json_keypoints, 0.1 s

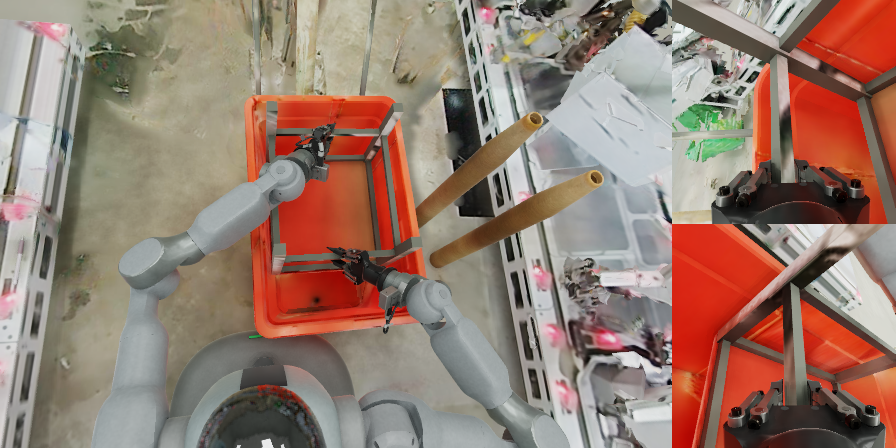R 389 -171 492, 52 66 -55, 71 2 70, 23. L 753 -196 508, 75 -51 -43, -51 -4 -86, 22. Camera 153 1 1533, 29 -17 -94, -5 -98 17
{"right": {"points": [327.2, -249.7, 557.5, 374.0, -171.2, 476.9, 404.4, -170.2, 506.8]}, "left": {"points": [663.3, -135.2, 559.4, 742.5, -196.6, 490.2, 764.1, -195.1, 526.6]}}

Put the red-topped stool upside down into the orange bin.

{"right": {"points": [326.3, -248.7, 556.9, 380.2, -170.0, 483.3, 394.6, -169.5, 497.2]}, "left": {"points": [661.4, -135.0, 548.4, 745.3, -195.5, 486.8, 755.8, -194.9, 503.8]}}
